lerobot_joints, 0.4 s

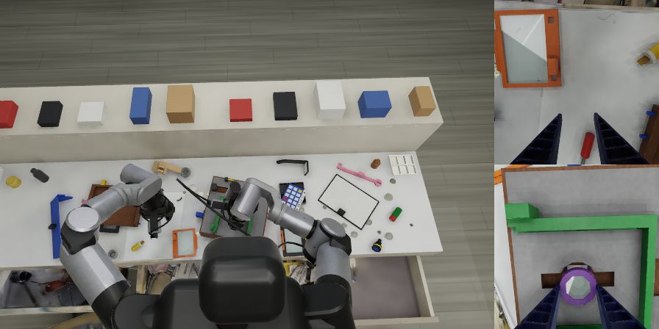R joints -54 -23 48 -92 -50 89 -103, 360 -3 79, 7 24 -97, 97 -23 1, 39. L joints -76 60 -91 -76 -77 -68 56, 361 275 69, -26 -3 -96, -8 100 -1, 37. Camera -1 -26 1341, 42 -2 -91, -4 -100 1
{"right_j1.pos": -54.4, "right_j2.pos": -23.5, "right_j3.pos": 48.5, "right_j4.pos": -92.3, "right_j5.pos": -49.8, "right_j6.pos": 88.9, "right_j7.pos": -103.0, "right_grip.pos": 38, "left_j1.pos": -76.1, "left_j2.pos": 60.1, "left_j3.pos": -90.5, "left_j4.pos": -75.8, "left_j5.pos": -76.9, "left_j6.pos": -68.3, "left_j7.pos": 55.5, "left_grip.pos": 36}

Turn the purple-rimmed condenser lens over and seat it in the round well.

{"right_j1.pos": -54.3, "right_j2.pos": -23.0, "right_j3.pos": 49.1, "right_j4.pos": -90.8, "right_j5.pos": -49.2, "right_j6.pos": 87.9, "right_j7.pos": -103.6, "right_grip.pos": 0, "left_j1.pos": -76.1, "left_j2.pos": 60.1, "left_j3.pos": -90.5, "left_j4.pos": -75.8, "left_j5.pos": -76.9, "left_j6.pos": -68.3, "left_j7.pos": 55.5, "left_grip.pos": 35}
